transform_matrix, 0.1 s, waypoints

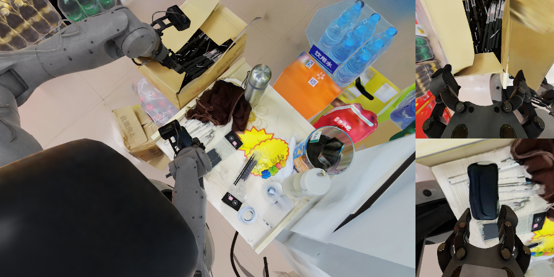R 285 130 19, 18 32 -93, 96 -26 10, 61. L 428 349 203, 35 -3 -94, -7 -100 0, 120. Camera 217 -46 1083, 13 15 -98, 72 -70 -1
right matrix: 0.214 0.959 0.184 0.285 0.911 -0.264 0.318 0.130 0.354 0.100 -0.930 0.019; gripper: 0.061
left matrix: 0.936 -0.066 0.347 0.428 -0.061 -0.998 -0.025 0.349 0.348 0.003 -0.938 0.203; gripper: 0.120

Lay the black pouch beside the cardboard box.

right matrix: 0.218 0.957 0.189 0.286 0.909 -0.270 0.318 0.133 0.355 0.102 -0.929 0.015; gripper: 0.035
left matrix: 0.936 -0.059 0.346 0.427 -0.055 -0.998 -0.021 0.349 0.347 0.001 -0.938 0.204
